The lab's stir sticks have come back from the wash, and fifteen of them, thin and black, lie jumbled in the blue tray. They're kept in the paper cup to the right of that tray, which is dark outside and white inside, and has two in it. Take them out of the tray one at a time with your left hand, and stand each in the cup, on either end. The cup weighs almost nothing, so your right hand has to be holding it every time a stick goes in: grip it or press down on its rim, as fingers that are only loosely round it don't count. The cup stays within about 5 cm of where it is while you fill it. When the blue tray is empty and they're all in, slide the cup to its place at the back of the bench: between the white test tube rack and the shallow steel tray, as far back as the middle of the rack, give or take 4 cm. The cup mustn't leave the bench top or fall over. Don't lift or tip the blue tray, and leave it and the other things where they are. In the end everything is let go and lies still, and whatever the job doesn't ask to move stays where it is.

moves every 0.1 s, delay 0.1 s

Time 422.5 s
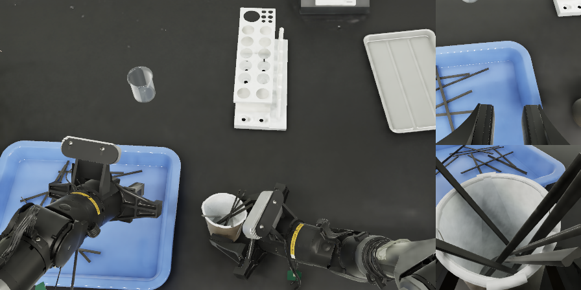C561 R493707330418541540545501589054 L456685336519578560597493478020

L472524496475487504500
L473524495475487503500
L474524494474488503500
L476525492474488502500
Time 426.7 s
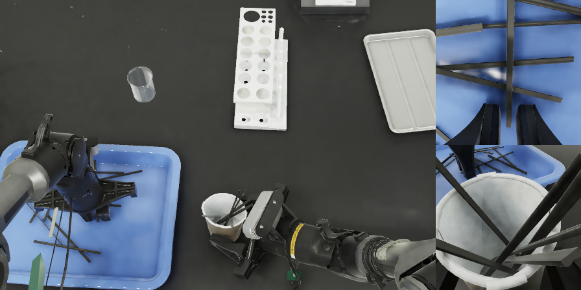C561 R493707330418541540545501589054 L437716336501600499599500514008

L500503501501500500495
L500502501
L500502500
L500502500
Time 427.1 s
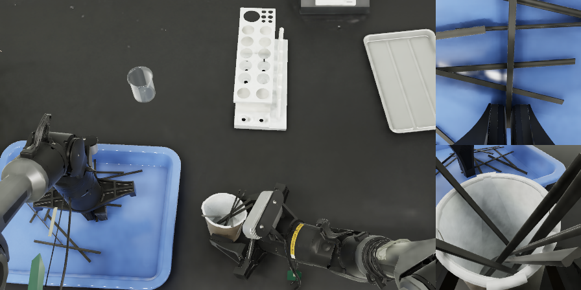C561 R493707330418541540545501589054 L437716336501600500599499514003

L500502500
L500497500500500500509
L500491500
L500483499
L500475499
L500465501
L500459502
L500468501
L500478500
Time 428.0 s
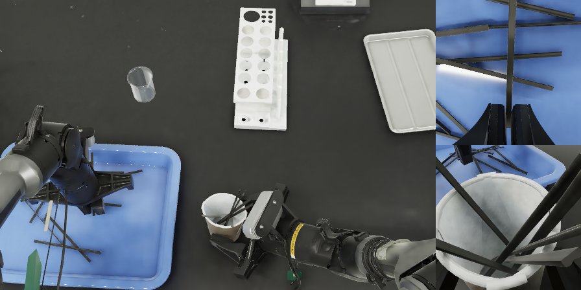C561 R493707330418541540545501589054 L437709336501600500599499514003

L499486499
L499489500
L500489500
L500489500
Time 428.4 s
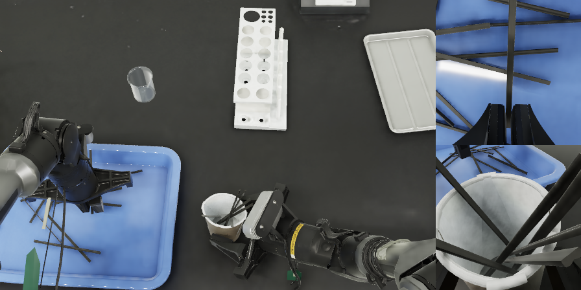C561 R493707330418541540545501589054 L437707336501600499599499514003

L499491501
L499494501
L500498500
hold
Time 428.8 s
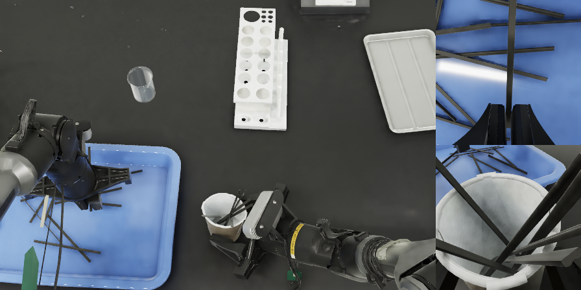C561 R493707330418541540545501589054 L437704336501600500599499514003

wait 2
L514495497500496495500
L528490493501491490500
L530490492501490489500
L535489490500489487500
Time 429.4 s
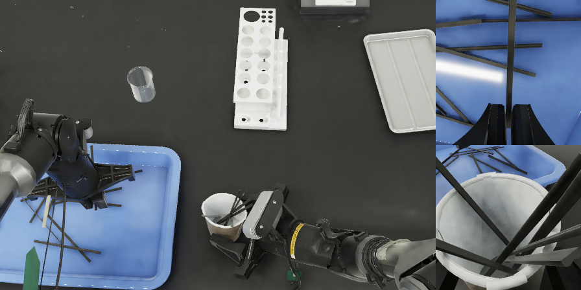C561 R493707330418541540545501589054 L443701336508600502598492520003

L539489488498488485500
L534491489498489487500
L536489489497488486500
L539487489497487485500
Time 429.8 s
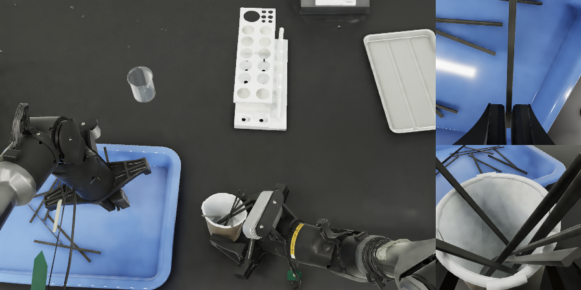C561 R493707330418541540545501589054 L452697333520598504593480531003

L534489490497489486500
L537486490496488484500
L541483490496486482500
L547478490494484480500
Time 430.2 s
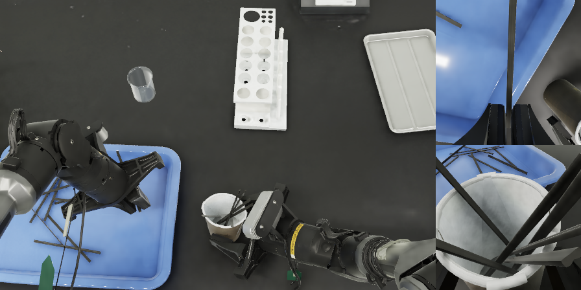C561 R493707330418541540545501589054 L463691330534594505584467543003

L548475490493484478500
L547473491492484477500
L546472492492484477500
L544471493490485477500
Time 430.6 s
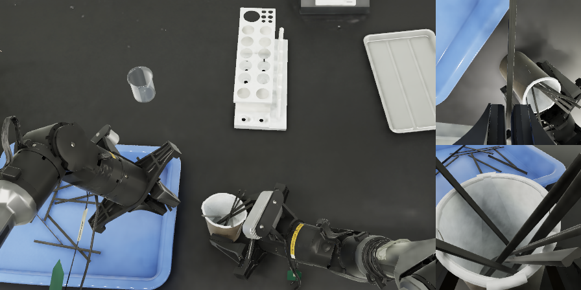C561 R493707330418541540545501589054 L474684327550587506570456556003

L543470494489485477500
L541468495488485477500
L540466497488485476500
L538465498487485476500
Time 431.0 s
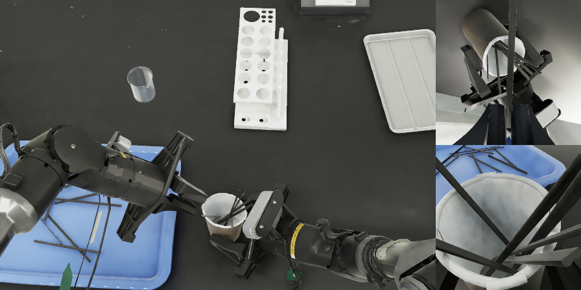C561 R493707330418541540545501589054 L486675325565576506551450570003

L537465499486486476500
L536467500484487476500
L535467502483487477500
L533470504482487477500
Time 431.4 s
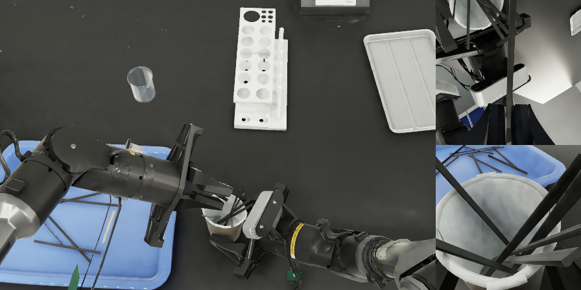C561 R493707330418541540545501589054 L495666323578562506532452582003

L532472505481488478500
L530479508479488479500
L529486509477489480500
L523495514475488482500
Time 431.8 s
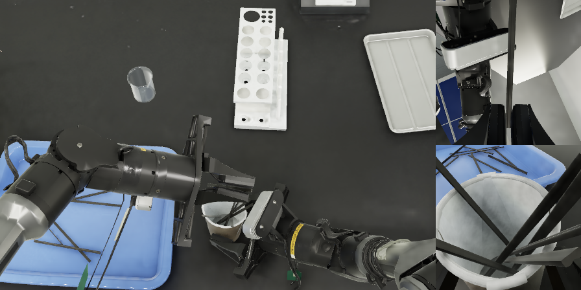C561 R493707330418541540545501589054 L504659323588548505513466593003

L518502517475488484500
L510508522474486486500
L504512523474485487500
L497522518479488489500
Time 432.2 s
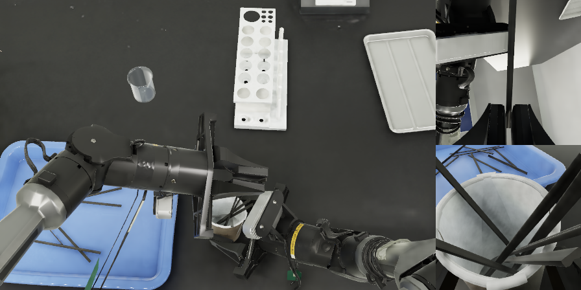C561 R493707330418541540545501589054 L508663328591541506499487599003

L492529513485491490500
L492528508490494492500
L493524505494496493500
L494518502496497493500
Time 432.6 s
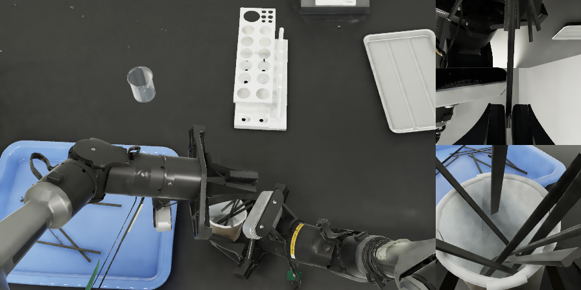C561 R493707330418541540545501589054 L504674330591540508492498600003

L495515502497498493500
L497512501497498493500
L499506501496499493500
L500503500496499492500
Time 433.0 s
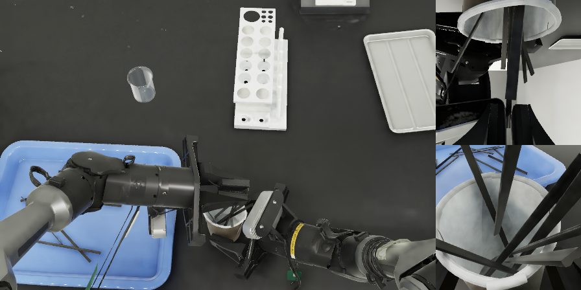C561 R493707330418541540545501589054 L502681331591541509491497600003

L500501499496499492500
L500501498496499492500
L501500497496499492500
L501500497496500492500
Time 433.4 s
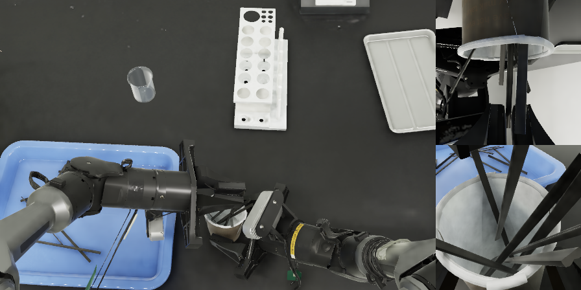C561 R493707330418541540545501589054 L501684331591541510491497600003

L501500498496500492500
L502497498496500492500
L503494498496499492500
L504492498496499492500
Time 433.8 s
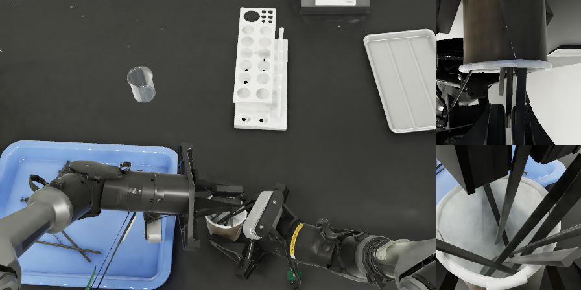C561 R493707330418541540545501589054 L500686331591541510491497600003

L504492498496499492500
L504492498496499492500
L504492498496499492500
L503493498497500493500
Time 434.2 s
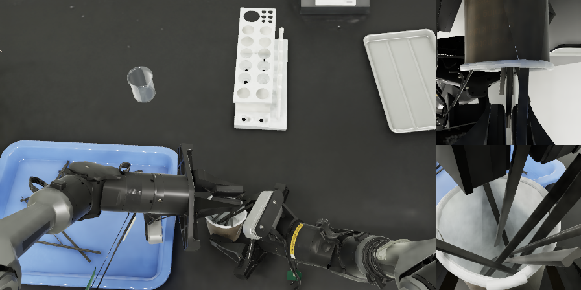C561 R493707330418541540545501589054 L500685331592539510490498599003

L502495499498500495500
L501497499
hold
hold
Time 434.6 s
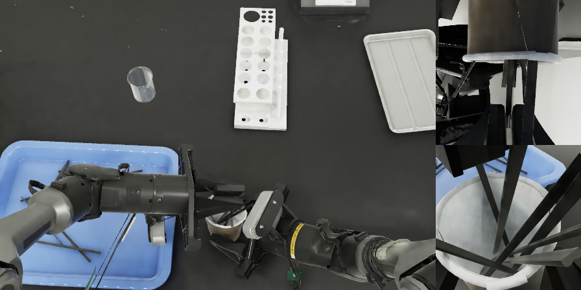C561 R493707330418541540545501589054 L501684331593535509489501599003

hold
hold
L500500500500500500514
L500500500500500500509
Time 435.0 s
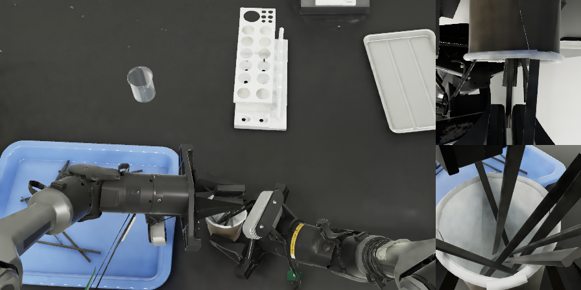C561 R493707330418541540545501589054 L501684331593534509490501599009

hold
hold
hold
hold
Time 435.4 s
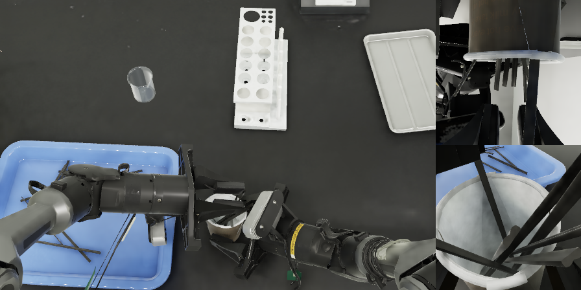C561 R493707330418541540545501589054 L501684331593535509490501599013

hold
L496497499501501502500
L491493499503502504500
L481490500505503508500
L474486501506503511500
L465488505506503515500
L459491507506503519500
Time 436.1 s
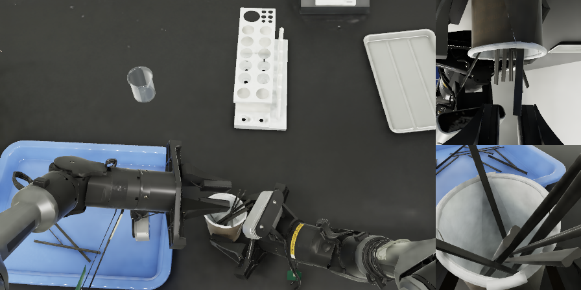C561 R493707330418541540545501589054 L494682331591541508493497600013

L467495507505501516500
L465500508504500519500
L462503511504499521500
L469502512503498517500
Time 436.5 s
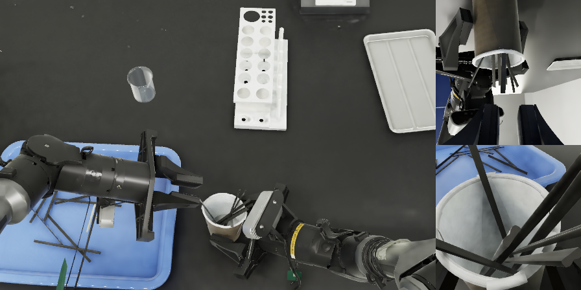C561 R493707330418541540545501589054 L481681332580559506499491600013

L467506513503498519500
L464509514503498522500
L459513516503497525500
L457515518503497527500
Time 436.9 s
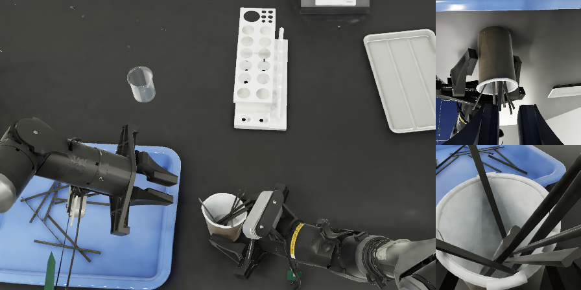C561 R493707330418541540545501589054 L471684333567574504503491600013

L457517518503497527500
L458519519502497528500
L460523519502497528500
L461525520502498528500
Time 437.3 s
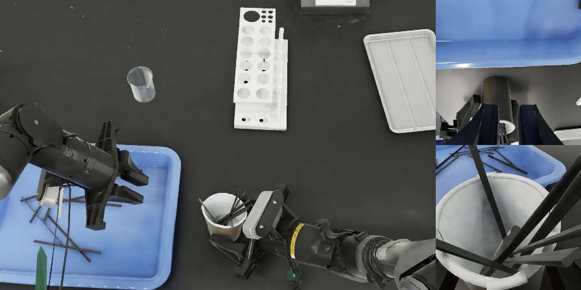C561 R493707330418541540545501589054 L459689335544590503505494600013

L473518518503499521500
L477516518504500519500
L479515518504500518500
L480515518505501518500
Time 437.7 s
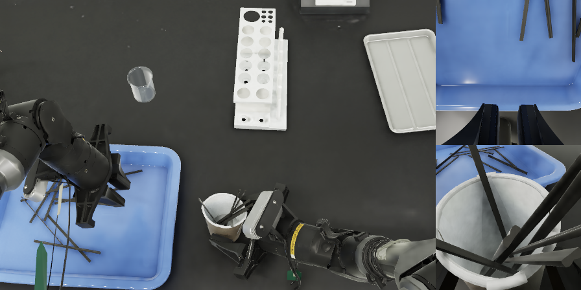C561 R493707330418541540545501589054 L452695336528596499507499600013

L483511518506501514500
L487510517506502513500
L489509518506503512500
L490509518507503512500
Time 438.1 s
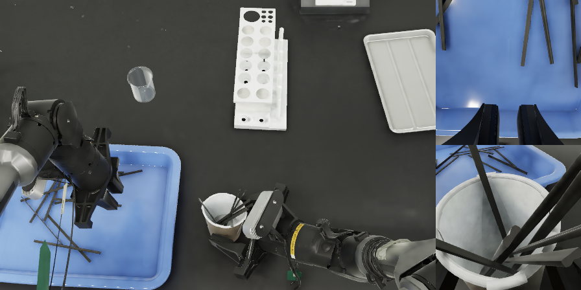C561 R493707330418541540545501589054 L449700337515599496508503600013

L490508517507503511500
L490508517507503511500
L490508518507504511500
L491507519507504511500
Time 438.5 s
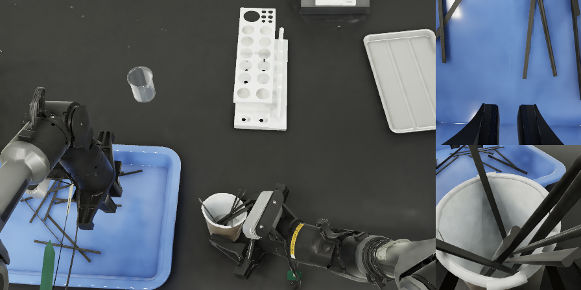C561 R493707330418541540545501589054 L447702337509599494510505599013

L492503519508503508500
L493500518508502506500
L493499517509502505500
L494498517509502505500
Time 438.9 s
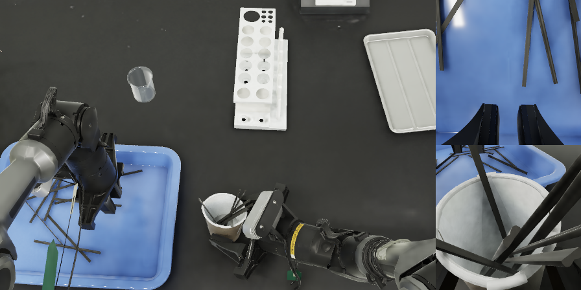C561 R493707330418541540545501589054 L447704337505600493511507599013

L494499517509503505500
L494499517508503505500
L495498516508502504500
L497498512506501502500
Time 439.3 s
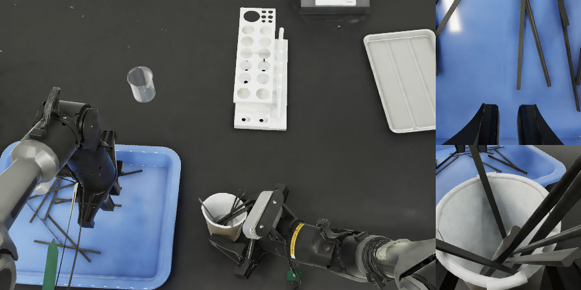C561 R493707330418541540545501589054 L446704339502600496512504599013

L499499507504501501500
L500499504
hold
hold
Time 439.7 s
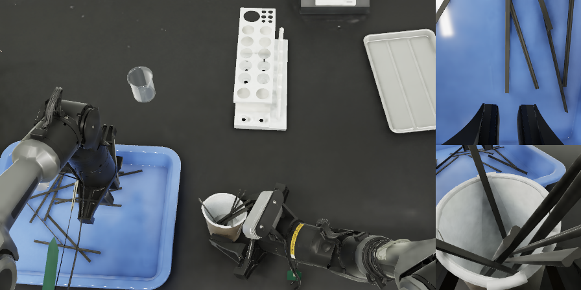C561 R493707330418541540545501589054 L445704341501600500513500599013

hold
L498514500
L497529499
L497529498
L497530496
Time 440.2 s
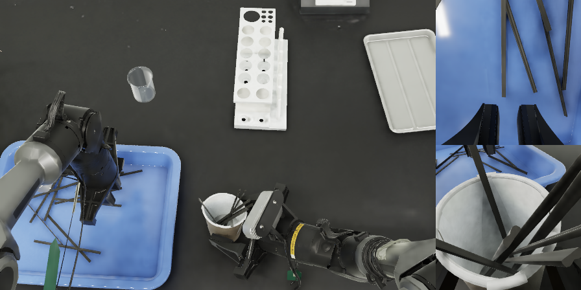C561 R493707330418541540545501589054 L446709342501600502513498599013

L497527496
L497523496
L497518496
L498511496
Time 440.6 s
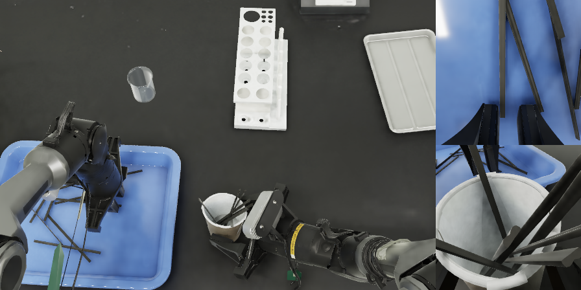C561 R493707330418541540545501589054 L445715342501600502513498599013

L498508496
L497507495498500500495
L497507495498500500495
L497507494497500500495
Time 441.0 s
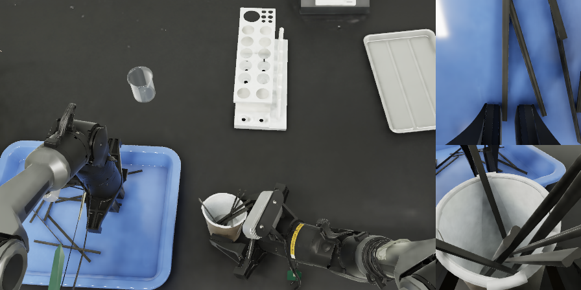C561 R493707330418541540545501589054 L445716342501600502513498599008

L498507494497500500495
L498506495
L499505496
L499505496
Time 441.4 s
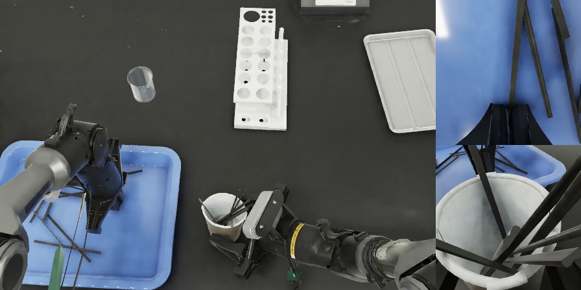C561 R493707330418541540545501589054 L445716342501600502513498599000

L499505496
L499499497499500500509
L499493497
L499485497
L499477497
L499468497
